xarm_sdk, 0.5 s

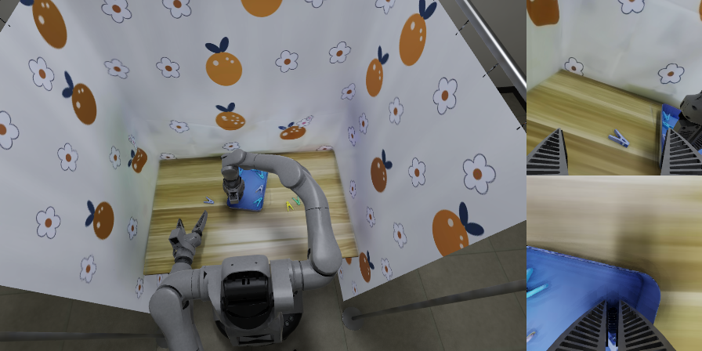R 478 63 22, 0 0 -100, -3 100 0, 11. L 345 253 153, 92 -3 -40, 11 -95 31, 119. Camera -146 -44 1385, 48 -3 -88, -8 -100 -1
right.set_servo_cartesian([478.1, 63.2, 22.1, 179.9, 0.0, -178.4])
right.set_gripper_position(76)
left.set_servo_cartesian([345.4, 252.6, 153.0, 142.7, -59.6, 39.7])
left.set_gripper_position(843)

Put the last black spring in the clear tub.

right.set_servo_cartesian([478.8, 63.7, 66.9, 179.7, 0.0, -178.5])
right.set_gripper_position(43)
